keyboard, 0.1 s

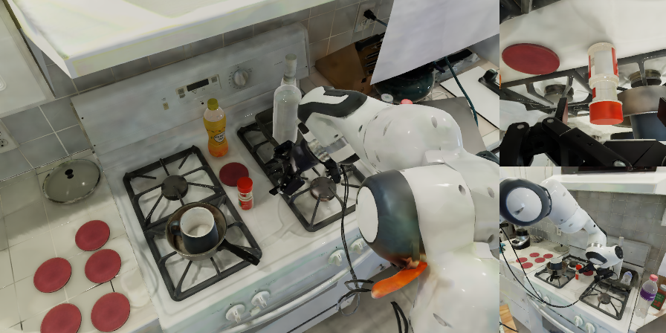R 52 861 619, -69 71 -9, 11 -2 -99, 86. Camera 959, 0 79 61, 100 0 0

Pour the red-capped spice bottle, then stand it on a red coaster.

> a7 f8 s1
